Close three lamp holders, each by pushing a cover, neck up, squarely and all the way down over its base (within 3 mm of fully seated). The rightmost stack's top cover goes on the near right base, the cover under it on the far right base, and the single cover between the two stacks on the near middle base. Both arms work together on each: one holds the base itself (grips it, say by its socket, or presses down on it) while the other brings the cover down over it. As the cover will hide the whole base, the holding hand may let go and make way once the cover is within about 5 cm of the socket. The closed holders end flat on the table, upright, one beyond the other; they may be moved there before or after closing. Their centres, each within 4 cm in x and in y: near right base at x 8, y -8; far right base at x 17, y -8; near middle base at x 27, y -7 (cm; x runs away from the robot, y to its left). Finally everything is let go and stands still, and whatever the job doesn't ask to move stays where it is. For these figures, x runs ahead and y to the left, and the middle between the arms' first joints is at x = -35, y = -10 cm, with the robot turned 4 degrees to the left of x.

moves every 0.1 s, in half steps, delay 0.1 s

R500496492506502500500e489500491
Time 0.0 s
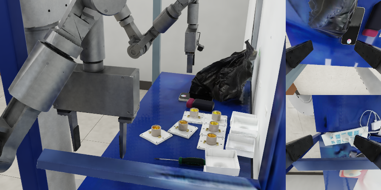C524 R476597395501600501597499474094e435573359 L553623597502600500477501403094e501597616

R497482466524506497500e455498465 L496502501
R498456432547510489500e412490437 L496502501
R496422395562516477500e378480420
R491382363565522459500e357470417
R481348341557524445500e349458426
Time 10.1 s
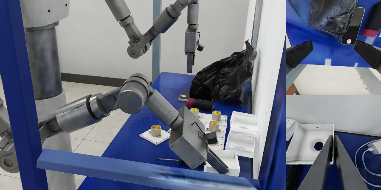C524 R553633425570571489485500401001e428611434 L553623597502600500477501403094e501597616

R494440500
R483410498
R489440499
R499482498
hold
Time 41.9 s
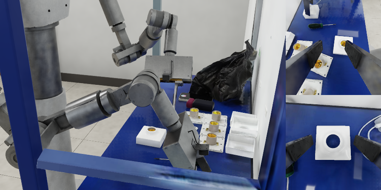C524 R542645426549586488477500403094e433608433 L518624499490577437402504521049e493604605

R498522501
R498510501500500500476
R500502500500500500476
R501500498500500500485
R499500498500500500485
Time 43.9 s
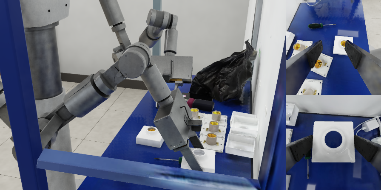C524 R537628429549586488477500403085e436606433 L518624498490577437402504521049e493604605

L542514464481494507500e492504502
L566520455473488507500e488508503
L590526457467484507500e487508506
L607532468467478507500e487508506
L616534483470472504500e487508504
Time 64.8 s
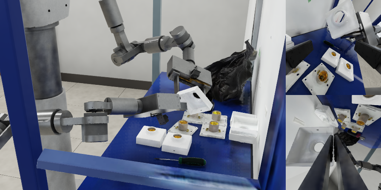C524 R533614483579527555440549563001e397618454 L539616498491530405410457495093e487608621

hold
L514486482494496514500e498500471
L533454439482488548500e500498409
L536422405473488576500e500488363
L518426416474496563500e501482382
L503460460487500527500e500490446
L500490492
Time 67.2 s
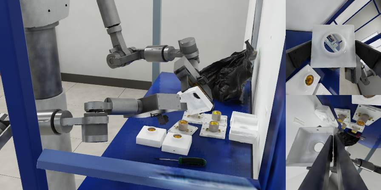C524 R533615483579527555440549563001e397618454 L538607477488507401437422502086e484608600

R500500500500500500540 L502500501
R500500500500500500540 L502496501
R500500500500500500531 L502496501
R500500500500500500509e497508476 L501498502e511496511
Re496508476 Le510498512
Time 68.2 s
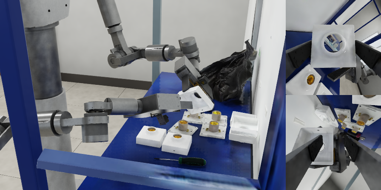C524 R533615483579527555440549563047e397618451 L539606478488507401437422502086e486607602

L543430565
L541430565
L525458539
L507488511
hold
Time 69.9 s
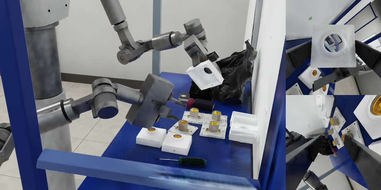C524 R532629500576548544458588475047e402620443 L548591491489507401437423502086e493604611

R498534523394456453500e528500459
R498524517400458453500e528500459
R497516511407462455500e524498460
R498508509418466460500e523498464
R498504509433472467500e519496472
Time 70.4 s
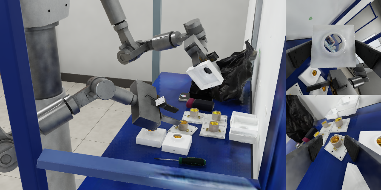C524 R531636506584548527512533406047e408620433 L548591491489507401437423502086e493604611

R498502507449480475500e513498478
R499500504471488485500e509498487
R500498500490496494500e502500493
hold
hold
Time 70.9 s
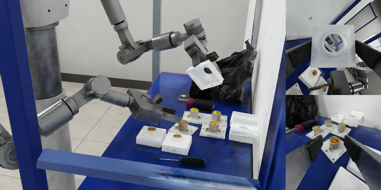C524 R530636507587542524526500404047e411619429 L548591491489507401437423502086e493604611

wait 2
R507510502
R516518504
R519522503
R519520503
R518520503
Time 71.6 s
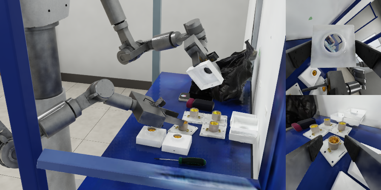C524 R533640507587542524526500404047e413619429 L548591491489507401437423502086e493604611

R518520505
R520520505
R515514502
R506506500500500500472
R501500502500500500472
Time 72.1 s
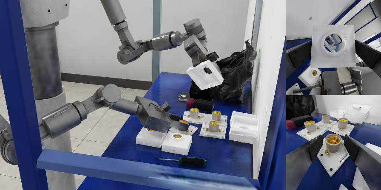C524 R538644508587542524526500404040e415618431 L548591491489507401437423502086e493604611

R500500500500500500488
R500500500500500500489
R500500500500500500489
R512470476500512500490
R522440452500524500490
R526428445500528500490
R526428445500528500490
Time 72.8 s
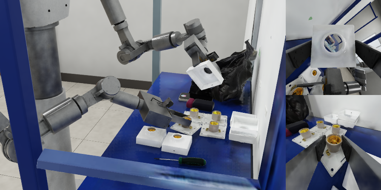C524 R540637502590542514516499401032e416618435 L548591491489507401437423502086e493604611

R524428446500528500490
R524428446500528500490
R527428447502526499490
R527426447501526498490
R516456469499516498490
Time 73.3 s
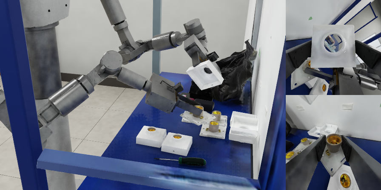C524 R547618487590542491491499400032e421614444 L548591491489507401437423502086e493604611

R505486495e516492500
Re510498491
hold
hold
hold
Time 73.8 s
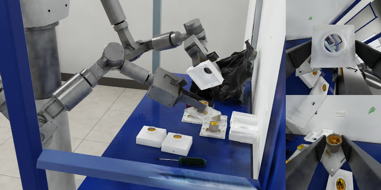C524 R549614484590541487486500401032e424612445 L548591491489507401437423502086e493604611

R507516496e503500495
R525560485500504500490e504502484
R541606468e507502471
R545630454498504501490e509502464
R536626449e509500466
R520584461498502501490e506500476
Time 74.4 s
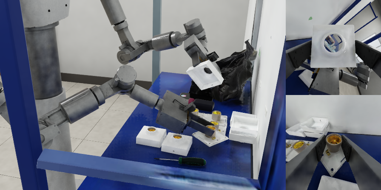C524 R557637477589542484483501402032e425613441 L548591491489507401437423502086e493604611

R509532481e504500491
R503504497
hold
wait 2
L498504492504502501490e509494495
L493512473515508500490e527478486
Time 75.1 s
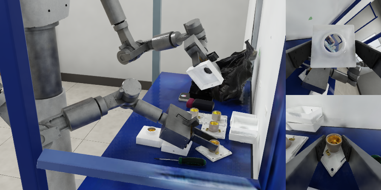C524 R559644474589542483482500402032e426613438 L548591491488508401437422501086e495602610

L489522453530512496490e548458472
L490530442542512493490e565440459
L501536444552510486490e574424451
L521536455559506480490e578406443
L544526471561498475490e574396444
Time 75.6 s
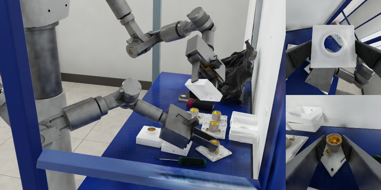C524 R559644474589542483482500402032e426613438 L546600478482543411432429480086e508589601

L565512488558488469490e564394447
L581494500551484465490e551398453
L586480510542482465490e541408460
L574470513529484471490e527426470
L546476510516490481490e516456483
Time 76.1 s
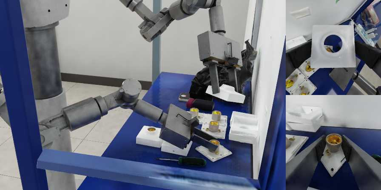C524 R559644474589542483482500402032e426613438 L564601477508579440424466445086e522565589

L518490503506496492490e506482492
hold
hold
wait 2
L497546490507502494490e489512484
L487640475523512479490e463542456
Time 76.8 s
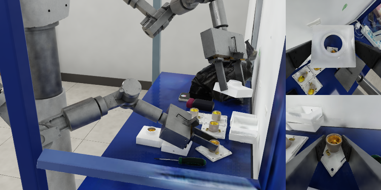C524 R559644474589542483482500402032e426613438 L568600477515582445423475441086e522561587

L467698463534522466490e443562435
L462656467527522470490e448552446
L479566483511512487490e475524476
L496512495
hold
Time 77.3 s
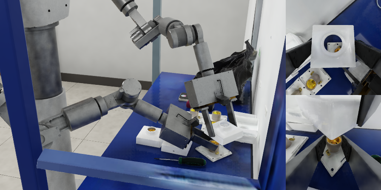C524 R559644474589542483482500402032e426613438 L563632472525587458414501450086e513571577

hold
hold
R500500500500500500523
R498500501500500500523
R498500501500500500510
hold
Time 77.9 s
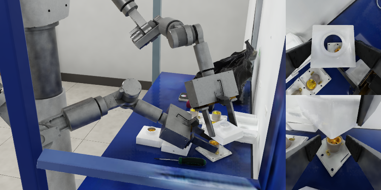C524 R559644474589542483482500402054e425613438 L563632472525587458414501450086e513571577

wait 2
R490496503e491504498
R465488508500496500500e472514489
R433478514500492500500e448524477
R411474514500490500500e434528471
R403472516500488500500e429528470
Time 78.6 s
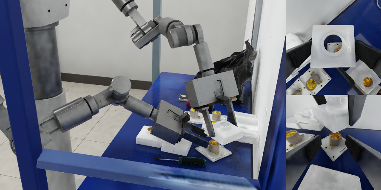C524 R549640476590541487486500401054e419616435 L563632472525587458414501450086e513571577

R413476514501490502500e437522474
R442484508501494502500e460512484
R476494503e484504494
R496500499
hold
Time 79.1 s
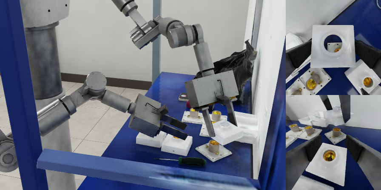C524 R534635479591542493492500400054e408620430 L563632472525587458414501450086e513571577

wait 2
L492524502501498510490e493502491
L475570509503496526490e483504476
L465576508504496530490e480506472
L478538502500496516490e489502484
L493508496
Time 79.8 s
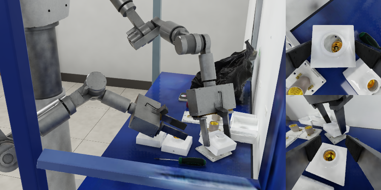C524 R534635479591542493492500400054e408620430 L559643473513591461416489448086e511571573

hold
hold
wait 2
L498508501501500498490
L497516503501500496490
L497518503500500494490
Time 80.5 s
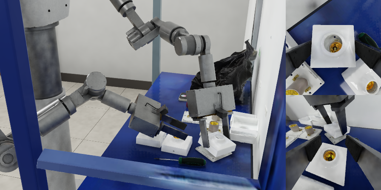C524 R534635479591542493492500400054e408620430 L558644473513591460416489447086e510572573

L497516503
L493510504499500496490
L491506505e484528509
L488506503499500496490e481530505
L488504501499500496490
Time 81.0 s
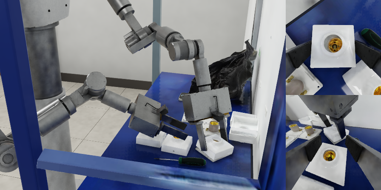C524 R534635479591542493492500400054e408620430 L557646473517590459416492447086e508577576

L490506501498500492490
L496508501499500488490
L497512503499500488490
L496508501497500488490e474536509
L496508501498500494490e475528501
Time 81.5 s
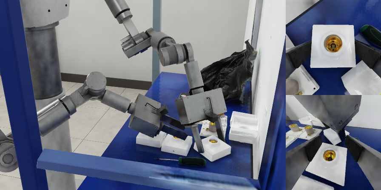C524 R534635479591542493492500400054e408620430 L555648474525587458415499447086e505583578

L496510499
L498508499
L500508500
L501508502
L501508502
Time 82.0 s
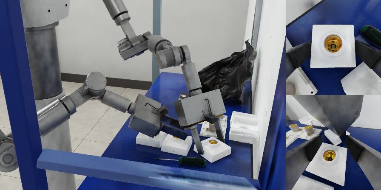C524 R534635479591542493492500400054e408620430 L555648472527586457415499447086e502587578

L500500500
L500500500
L501504502
hold
hold
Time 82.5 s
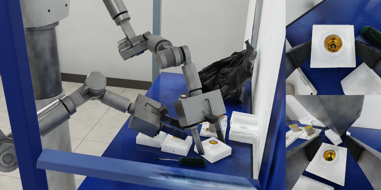C524 R534635479591542493492500400054e408620430 L556648472527586456415499447086e502587578

hold
L498500501500500500514
L496496501500500500509
L497498503
hold
L502460499
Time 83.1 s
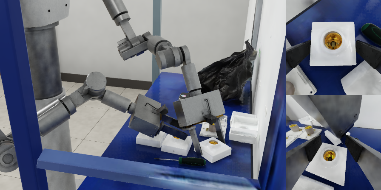C524 R534635479591542493492500400054e408620430 L555649473526586457415499447094e502586578

L502422501
L502412499
L499420498
L499454498
L502488499
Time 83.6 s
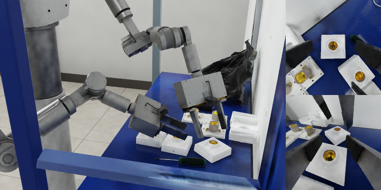C524 R534635479591542493492500400054e408620430 L555632473527586457415500447094e506582578

hold
hold
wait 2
R483464484
R466430466
R461418457
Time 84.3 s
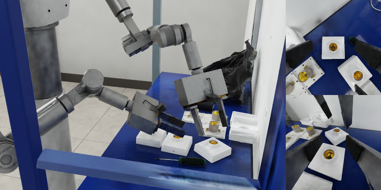C524 R532630477591542493493499400054e407620429 L555631473527586457415500447094e506581578

R461420455
R476454473
R494490493
hold
hold
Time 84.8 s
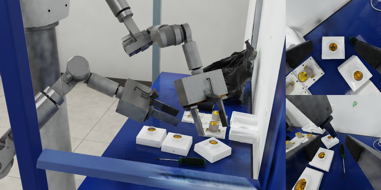C524 R526618470591541493492500400054e406620424 L555631473527586457415500447094e506581578

hold
hold
hold
hold
hold
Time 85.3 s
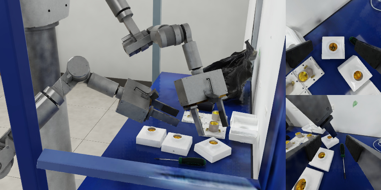C524 R526618470591542493492500400054e406620424 L555631473527586457415500447094e506581578

hold
hold
hold
hold
hold
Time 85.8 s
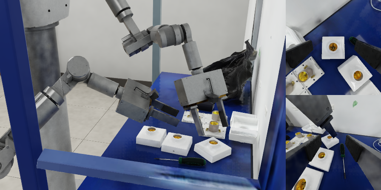C524 R526618470591542493492500400054e406620424 L555631473527586457415500447094e506581578

hold
hold
hold
hold
hold
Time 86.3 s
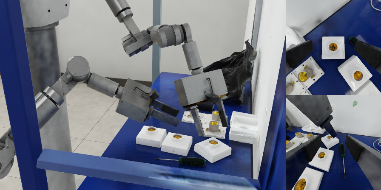C524 R526618470591542493492500400054e406620424 L555631473527586457415500447094e506581578

done
